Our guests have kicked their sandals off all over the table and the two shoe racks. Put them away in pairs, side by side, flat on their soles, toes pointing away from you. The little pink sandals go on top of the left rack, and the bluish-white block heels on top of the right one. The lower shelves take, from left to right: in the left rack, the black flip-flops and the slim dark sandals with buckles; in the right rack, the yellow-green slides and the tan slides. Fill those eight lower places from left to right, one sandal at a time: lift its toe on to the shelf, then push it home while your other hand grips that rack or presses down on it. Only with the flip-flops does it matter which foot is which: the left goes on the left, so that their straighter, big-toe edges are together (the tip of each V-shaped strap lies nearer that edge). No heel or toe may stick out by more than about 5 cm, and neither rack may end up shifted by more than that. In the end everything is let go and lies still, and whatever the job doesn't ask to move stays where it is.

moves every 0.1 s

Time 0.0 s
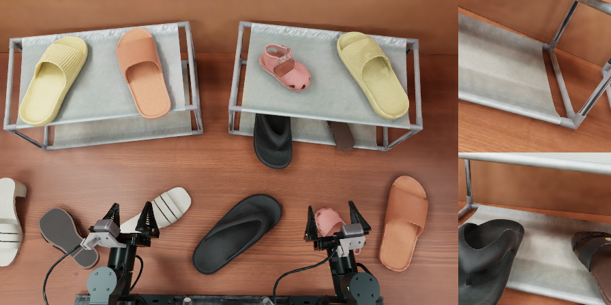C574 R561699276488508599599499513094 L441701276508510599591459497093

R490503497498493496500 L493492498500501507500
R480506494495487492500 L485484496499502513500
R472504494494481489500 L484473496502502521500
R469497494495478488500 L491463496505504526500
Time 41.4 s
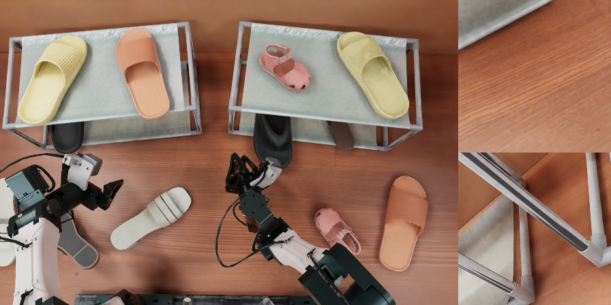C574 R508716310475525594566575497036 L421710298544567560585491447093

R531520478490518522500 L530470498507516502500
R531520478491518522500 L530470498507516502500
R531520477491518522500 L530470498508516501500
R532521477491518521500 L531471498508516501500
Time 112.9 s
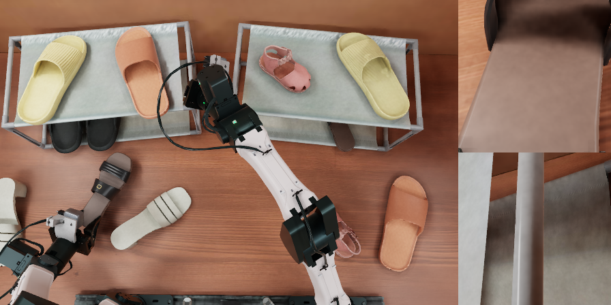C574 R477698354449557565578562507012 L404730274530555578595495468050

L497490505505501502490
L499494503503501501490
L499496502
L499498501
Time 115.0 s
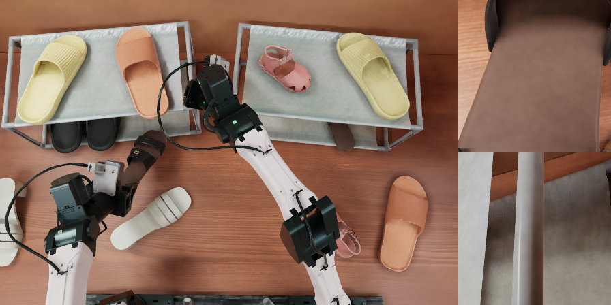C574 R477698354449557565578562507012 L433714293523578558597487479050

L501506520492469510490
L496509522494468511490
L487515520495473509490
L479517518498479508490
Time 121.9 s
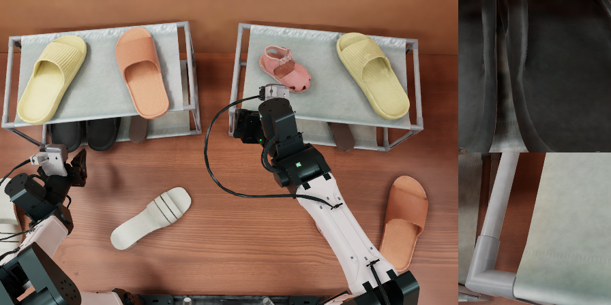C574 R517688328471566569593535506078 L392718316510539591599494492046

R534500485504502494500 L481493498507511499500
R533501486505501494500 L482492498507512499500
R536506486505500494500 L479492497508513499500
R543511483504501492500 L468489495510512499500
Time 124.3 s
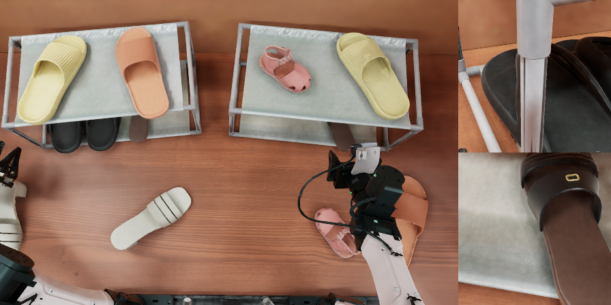C574 R578713312492554584600506505078 L356709317536513592593499463046

R506517491498497500500
R504514492498497500500
R504513493499498500500
R506514493
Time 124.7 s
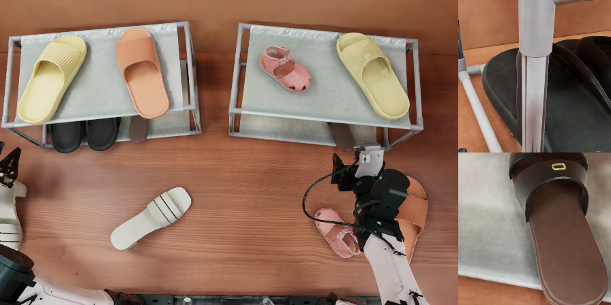C574 R581715311492554584600505506078 L356709316536513592593499464046

R505515492499498500500
R505514492
R504513492
R504512493498498500500
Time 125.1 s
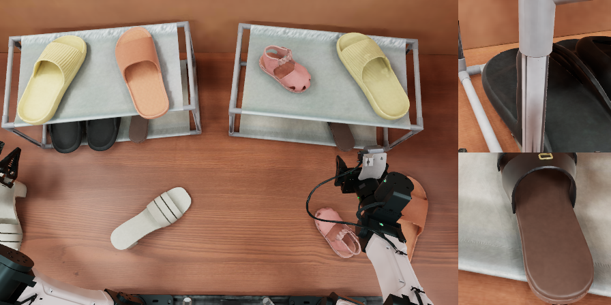C574 R584717310493554584600504506078 L356709316536513592593499464046

R501511494
R499510494
R498509494
R498508494
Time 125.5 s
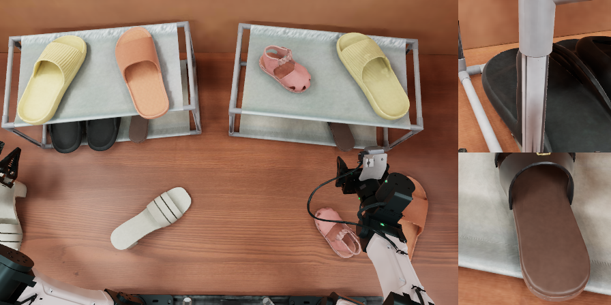C574 R584717309493554584600503507078 L356709316536513592593499464046

R498508495
R498508495
R498506496
R499503498
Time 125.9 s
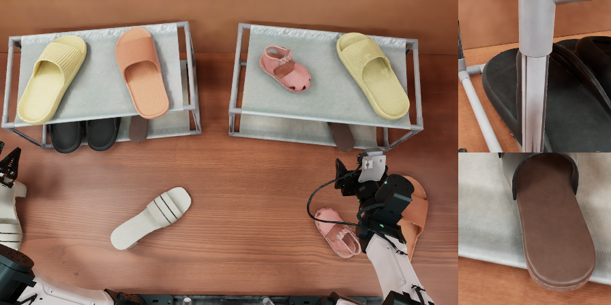C574 R584719308492555583600504508078 L356709316536513592593499464046

hold
hold
hold
R503511510 L503502510
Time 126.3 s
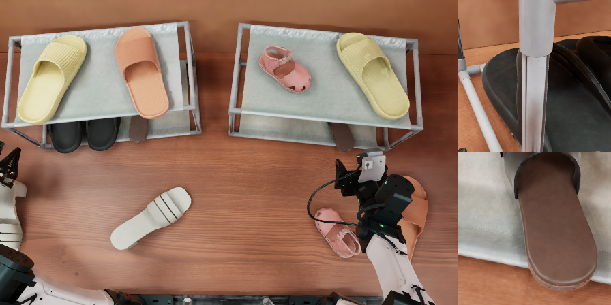C574 R584719309491554584600504508078 L355709317536513592593499464046

R506521520 L507504519
R507529526 L511505525
R507523532 L514506527498500496500
R507516538504501499500 L515505526498500496500
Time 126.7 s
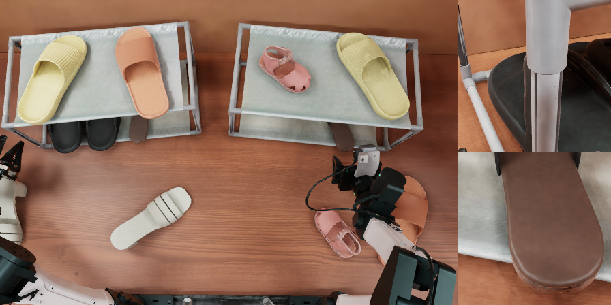C574 R586732315491556582600505508078 L357710322535513593594502465046

R506514538504501499500 L512504522498500496500
R503513531 L509503517499500497500
R500508527 L508502514
R500502524503501499500 L507501510
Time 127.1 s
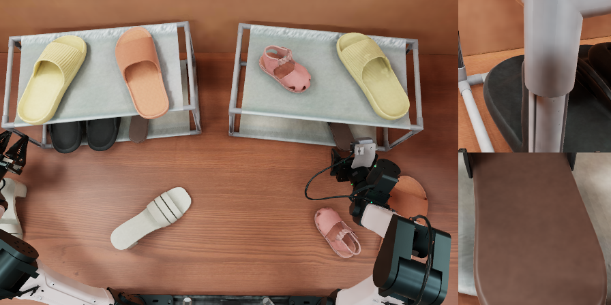C574 R587739322490556582600505509078 L358711326534513593594500466046

R501499523503502499500 L507500508
R501498520503502500500 L506499507
R500498519 L506499507
R498499516 L506499506
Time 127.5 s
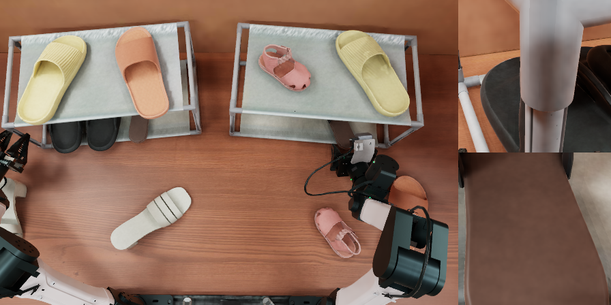C574 R588739326491554584600503508078 L359711327535513593594499465046

R497501514 L504500503
R497501512 L501500501499500500460
R497500510 L500500500500500500460
R497500508 L500500500500500500479
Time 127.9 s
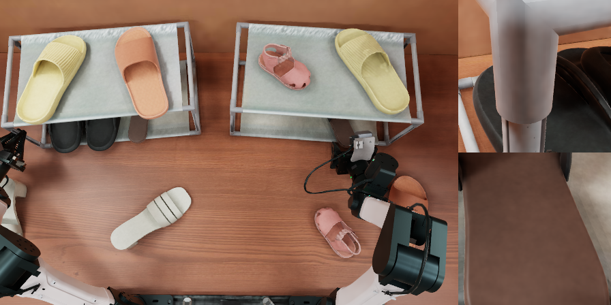C574 R589739327492553584600503508078 L360711328536513593593498464011

R496501507 L499500500500499500490
R496500508 L499500500500499500490
R496501507 L499500500500499500490
R497501506
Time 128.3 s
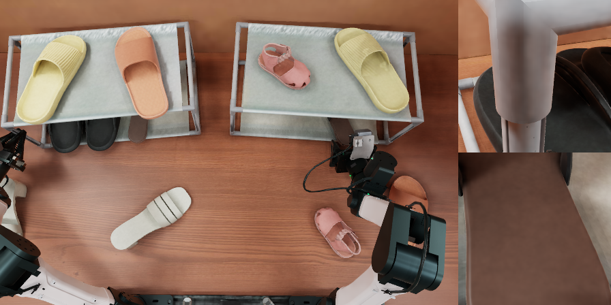C574 R588739328492553584600503508078 L360711328536513593593499464011

R498501503
R499502501
R499502499
R499502499
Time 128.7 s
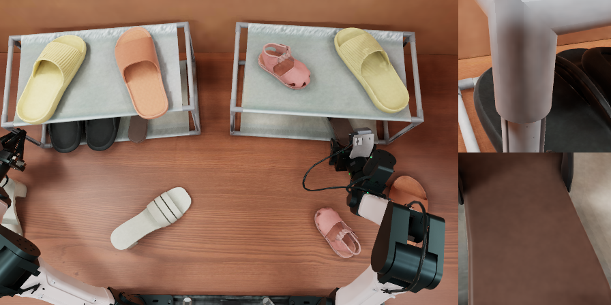C574 R588739329492553585600504507078 L360711328536513593593499464011

R499502499
R500501499499500500460
R500500499499500500460
R498500498499499500472
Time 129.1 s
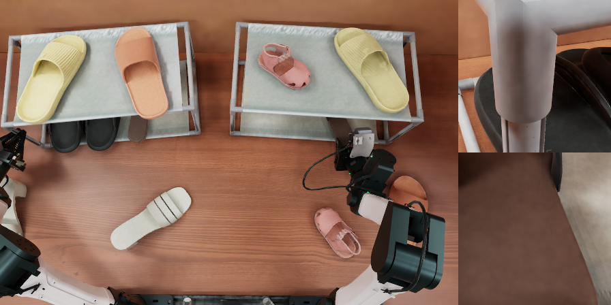C574 R588739329493553584600504506048 L360711328535512593593499464011

R498499498500499500481
R498499499500499500481
R498499498500499500481
R498494497
R498489495
R498483489
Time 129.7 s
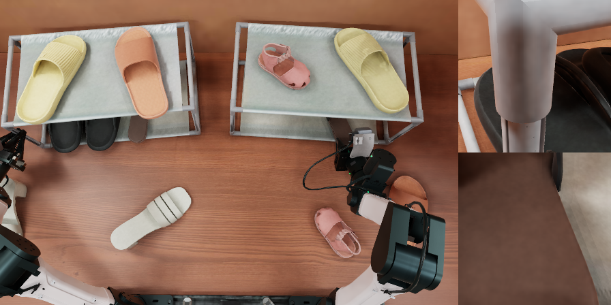C574 R588739329493554584600505506048 L360711328535512593593499464011

R497477484
R497477477
R498476476503499498490
R500476479504499498490
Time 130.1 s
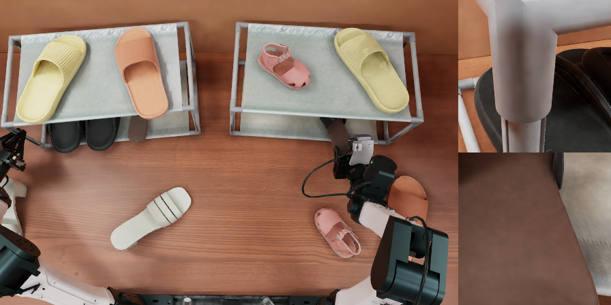C574 R586737322492558581600506506048 L360711328535512593593499464011

R502477488505498498490
R503478491506498498490
R503478491507498497490
R503478490507499497490
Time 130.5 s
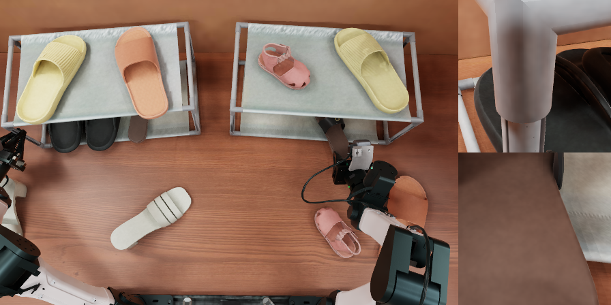C574 R584737318491559580600508506048 L360711328535512593593499464011

R504477492507499497490
R505477493507499497490
R505477493507499497490
R505476493507499496490
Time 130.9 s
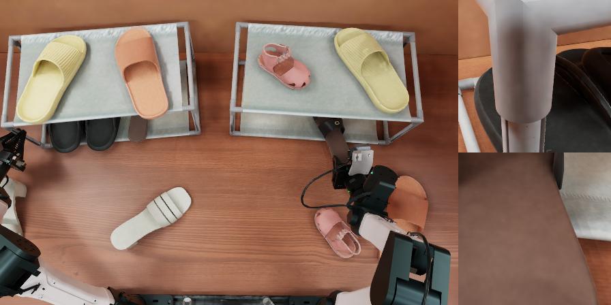C574 R584736315490559580600508506048 L360711328535512593593499464011

R505477496507498496490
R506477499508498496490
R506478501508499496490
R506478502508499496490
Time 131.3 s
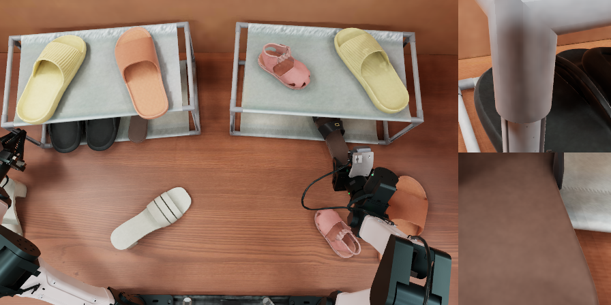C574 R584736313490560580599508506048 L360711328535512593593499465011

R506478502508499496490
R506478502508499496490
R505480503507499497490
R503486503505499498490
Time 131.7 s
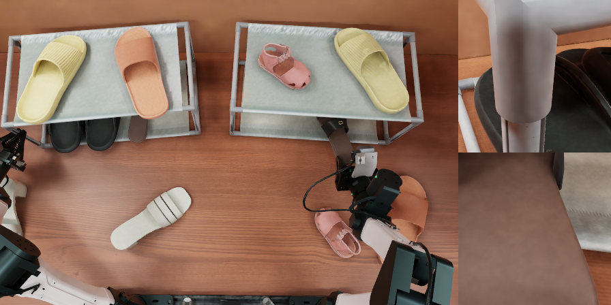C574 R585732314492556583600505507048 L360711328535512593593499465011

R501493501
hold
hold
hold
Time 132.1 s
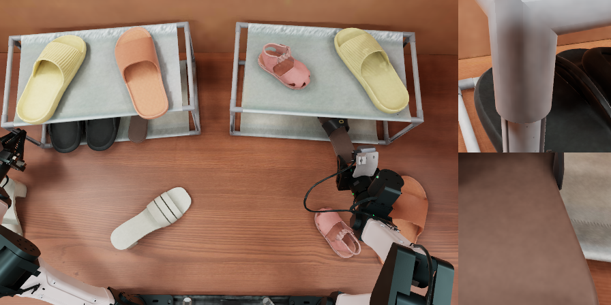C574 R585731314491554583600504508048 L360711328535512593594499465011

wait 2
R494497498499500500490
R488494495498500499490
R478488491496499498490
R470483489494499496490
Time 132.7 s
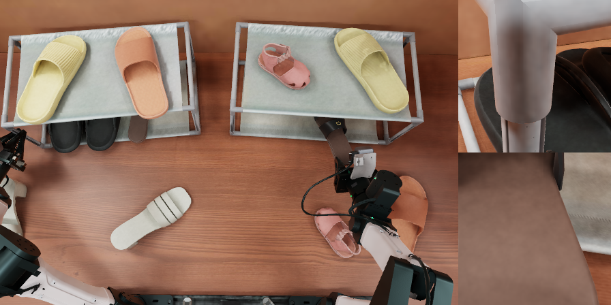C574 R581728311490557581599504509048 L360711328535512593594499465011

R466480488494500496490
R468479489495501495490
R471480489495503495490
R472480489494504495490
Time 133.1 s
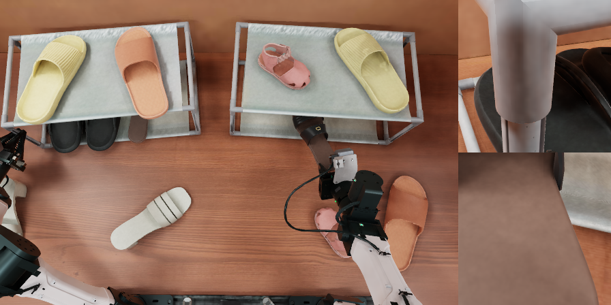C574 R567722305488565575599500515048 L360711328535512593594499465011

R482482496497505496490
R483476500499505496490
R479471500499505496490
R472468497498504496490
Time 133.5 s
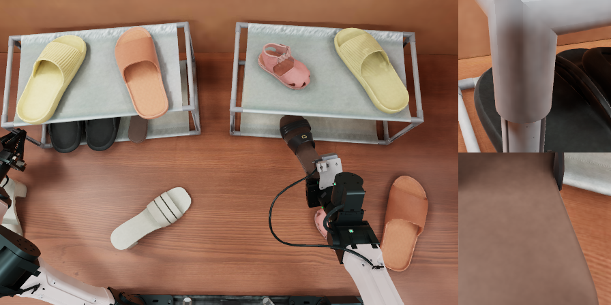C574 R558719299490572569599498517048 L360711328535513593594499465011

R480470502501504497490
R481472501500505497490
R478475496497506497490
R470473493495504497490
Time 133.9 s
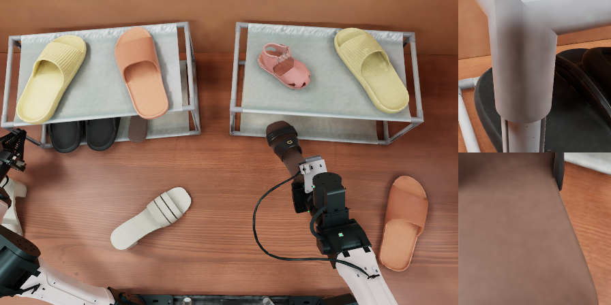C574 R549715294490578562598496520048 L360711328535513593594499465011

R478474500499505498490
R478474501500506498490
R475477496498506497490
R468479492495505496490
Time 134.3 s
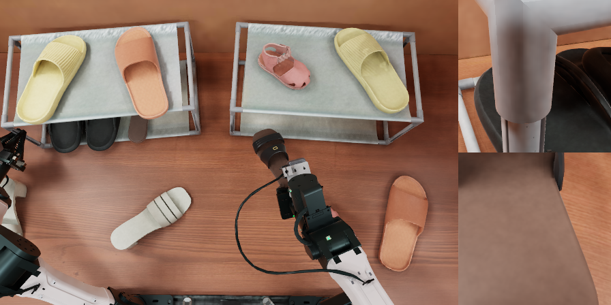C574 R539710290491582556597495522048 L360711328535513593594499465011

R477482499498505497490
R475486500499505497490
R472489497498504497490
R463489494497502497490
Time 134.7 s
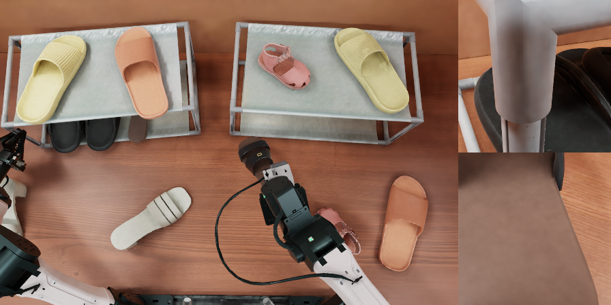C574 R529707285492586550597495525048 L360711328535513593594499465011

R473490498499503498490
R471492501500503500490
R468495502500501500490
R459498500500499501490
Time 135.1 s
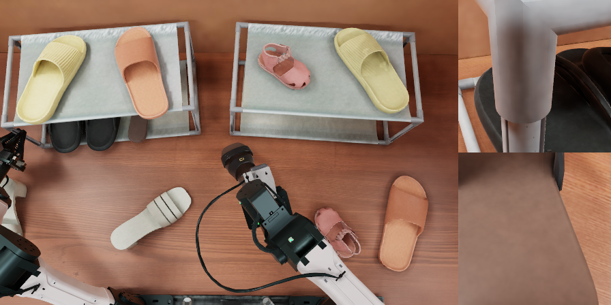C574 R518706283488588547596497529048 L360711328535513593594499465011

R469498501
R468499503501500503490
R463500507502499505490
R454501507502497506490
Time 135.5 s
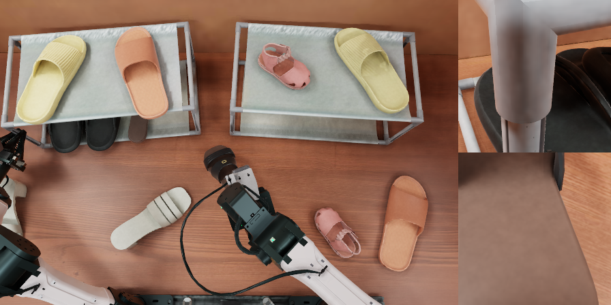C574 R508707283483587546594502533048 L360711328535513593594499465011

R463501505501498504490
R463501507502500504490
R460501512503501505490
R452502514504502505490
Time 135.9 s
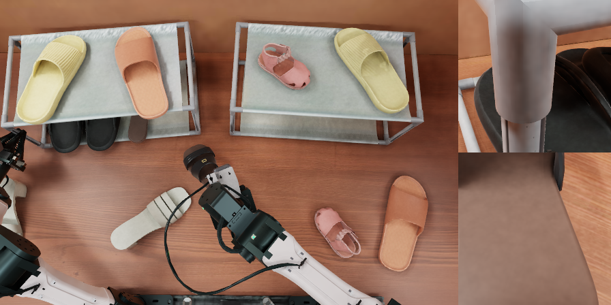C574 R496709285476585546593507536048 L360711328535513593594499465011

R464502511503502503490
R466503513504506501490
R464503519505509500490
R457504523506511500490
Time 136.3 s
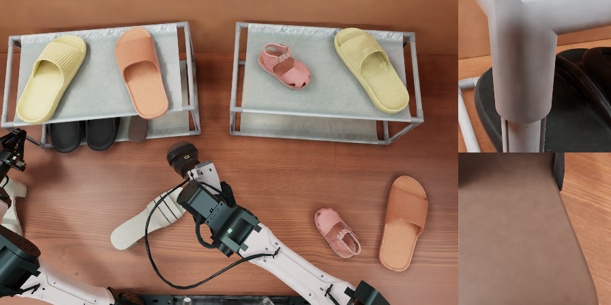C574 R485711288474584547593509535048 L360711328535513593594499465011

R468503519506510500490
R473504519507513499490
R474503522507515498490
R472507525508517497490
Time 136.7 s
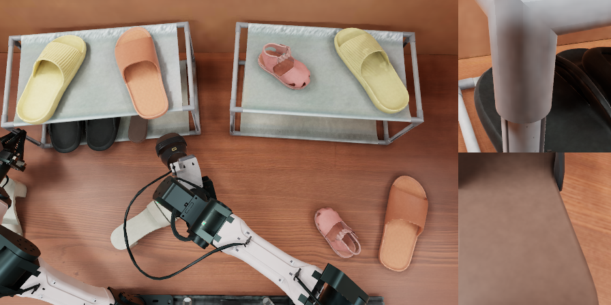C574 R475713293478583551596509527048 L360711328535513593594499465011

R474512525508519496490
R480514527508521495490
R484513528508522495490
R490513527508518497490
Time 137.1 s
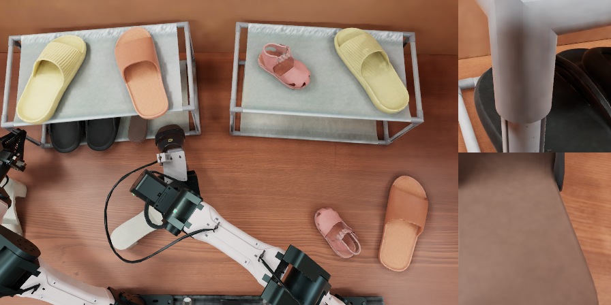C574 R468718299490583555599504512047 L360711328535513593594499465011

R494513526508513498490
R498513524507508498490
R499516525506506497490
R500519525505505496490
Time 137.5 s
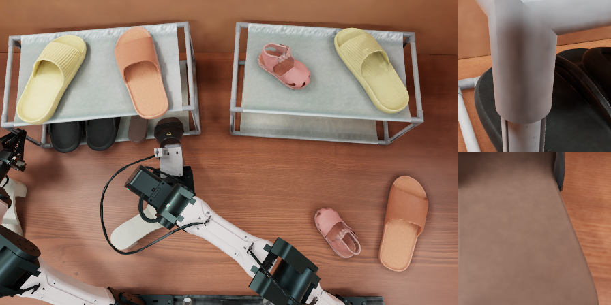C574 R465721304491581558600506507047 L360711328535513593594499465011

R502522527504504496490
R503523525504504495490
R504524522503503494490
R504526522504502493490
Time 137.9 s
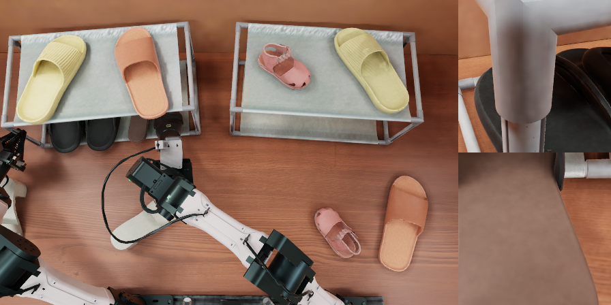C574 R464723310490578561599508506047 L360711328535513593594499465011

R504528524506502493490
R504531532508502493490
R505532539510503493490
R506532540510503492490
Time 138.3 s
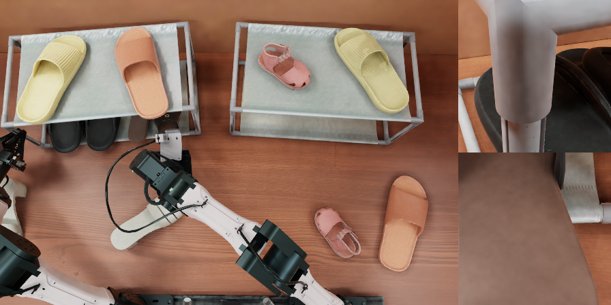C574 R462728319488572568599510507047 L360711328535513593594499465011

R507528540510503492490
R507524536510503492490
R507521532510503493490
R506518527509503493490
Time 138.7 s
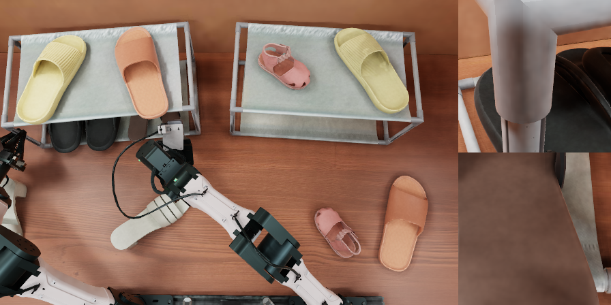C574 R462733329488566574599509508047 L360711328535513593594499465011

R505515523508504493490
R505513521507504494490
R507513519507504495490
R508512518507505495490
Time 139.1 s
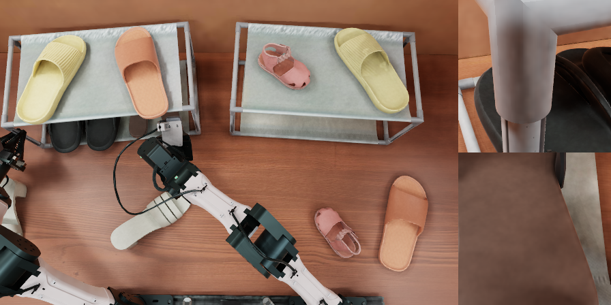C574 R461734334488562577599508509047 L360711328535513593594499465011

R508512516506505495490
R508512515507506495490
R508513515510506495490
R509513514510506495490
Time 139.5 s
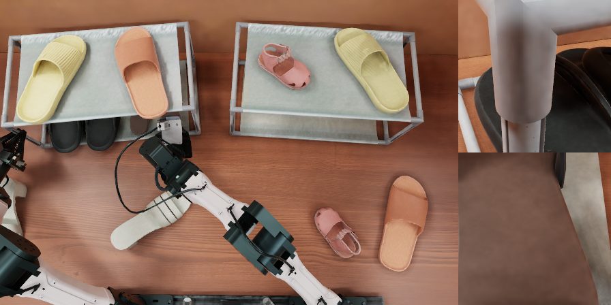C574 R460735337487556582599510510047 L360711328535513593594499465011

R512513509506506494490
R514518503502505492490
R513520501501505493490
R512520501501505493490
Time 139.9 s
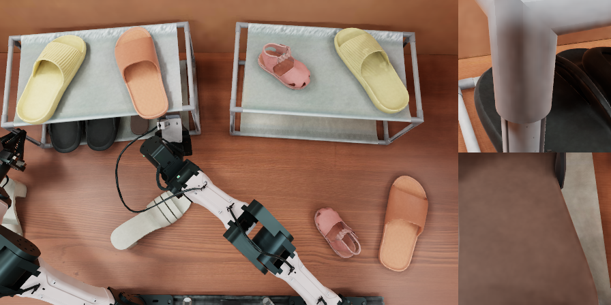C574 R461734339487553584599509510047 L360711328535513593594499465011

R511518501501505494490
R511518501501505494490
R510516501500505495490
R507511500500504496490
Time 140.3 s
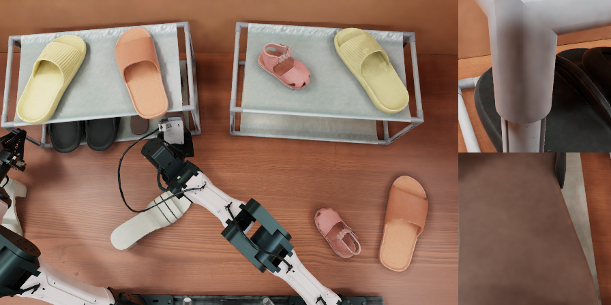C574 R463738339492554584600504507047 L360711328535513593594499465011

R504504500
R501498501
R499497500
R498497500
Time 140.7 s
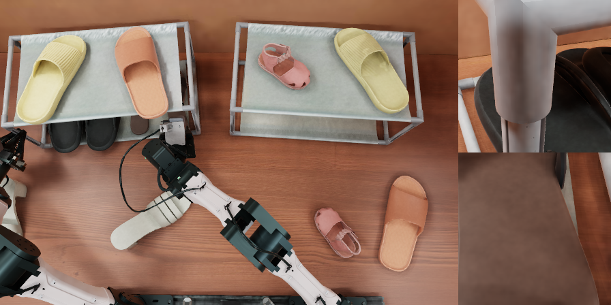C574 R464739339495554584600502505047 L360711328535513593594499465011

R497497500
R497497501
R497496501
R497496501
R497496501
R497497501
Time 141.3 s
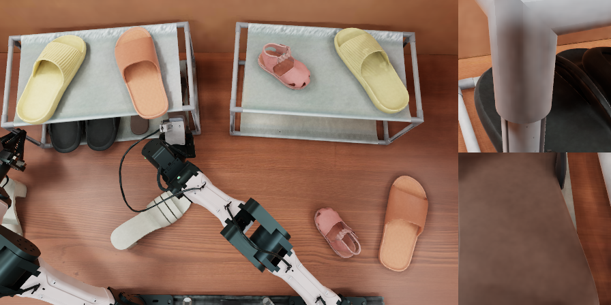C574 R464739339495554584600502505047 L360711328535513593594499465011

R498498501
hold
hold
hold
hold
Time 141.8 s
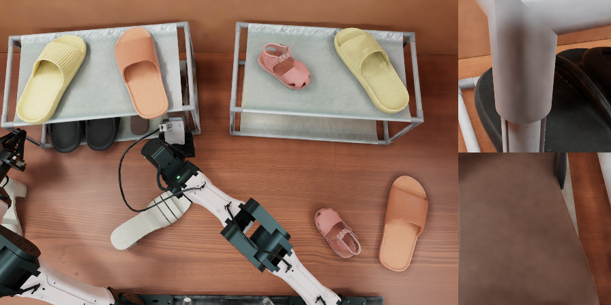C574 R464738339495553584600503505047 L360711328535513593594499465011

R499500500500499500516 L500500500500500500535
R499500500500499500516 L500500500500500500535
R499501499500499500512 L500499500500501501522
R501503498 L501499499501501503500
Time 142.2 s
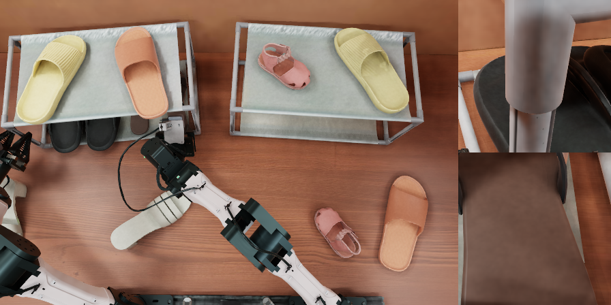C574 R463737339494553585600504505062 L360712328534514593594494466045

R501504498 L501497500502501504500
R502505498 L501496500502502504500
R501504498 L501497500502501503500
R501505498 L501497500502501503500
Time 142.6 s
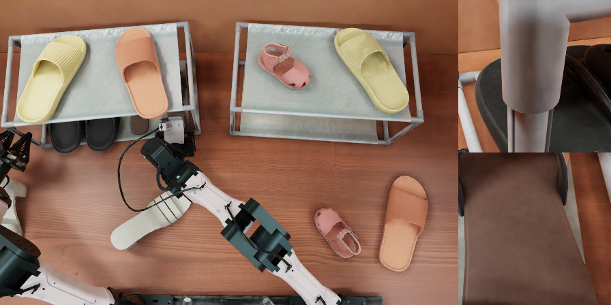C574 R463737340494552585600504505062 L360712328534514593594497466045

R502502490 L499496493
R503500483 L497497486
R505494477 L495496478
R503484471 L490493471
